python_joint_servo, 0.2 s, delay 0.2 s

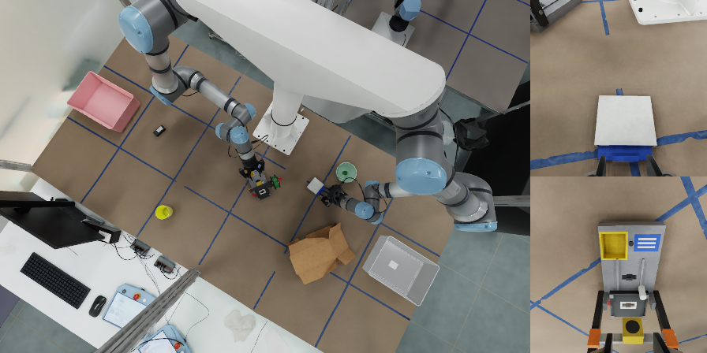R joints 14 -57 106 -65 84 208, 344 36 151, 35 45 -82, -79 61 0, 47. L joints -23 -76 -94 -177 -117 14, 212 422 28, -9 -52 -85, -99 17 0, 48. Camera 445 151 1362, -10 -6 -99, -50 87 0
right.servo_j([0.251, -0.995, 1.842, -1.126, 1.460, 3.636])
right.gripper.move(0.047)
left.servo_j([-0.405, -1.326, -1.647, -3.086, -2.033, 0.236])
left.gripper.move(0.048)

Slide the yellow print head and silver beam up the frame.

right.servo_j([0.257, -0.938, 1.710, -1.050, 1.467, 3.634])
right.gripper.move(0.048)
